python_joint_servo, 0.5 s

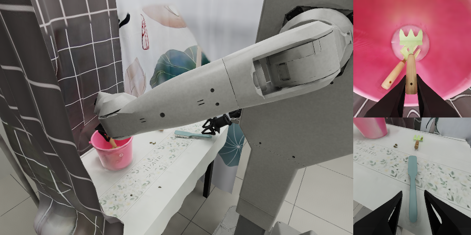R joints 25 -7 -2 101 12 -18 28, 433 -199 71, 72 35 -60, 46 -89 3, 49. L joints 62 33 -86 -56 -40 -36 56, 718 247 149, 10 4 -99, -37 93 0, 22. Torso joints -170. Base. Camera -70 695 850, 51 -65 -56, -78 -62 0
right.servo_j([0.434, -0.119, -0.031, 1.756, 0.204, -0.311, 0.485])
right.gripper.move(0.049)
left.servo_j([1.081, 0.573, -1.503, -0.972, -0.703, -0.628, 0.978])
left.gripper.move(0.022)
torso.move(-0.170)
base.move(0.000, 0.000, 0.000)

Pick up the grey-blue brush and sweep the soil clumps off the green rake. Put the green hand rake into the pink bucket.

right.servo_j([0.476, -0.130, -0.046, 1.841, 0.197, -0.352, 0.502])
right.gripper.move(0.050)
left.servo_j([1.066, 0.542, -1.509, -0.915, -0.729, -0.634, 0.933])
left.gripper.move(0.000)
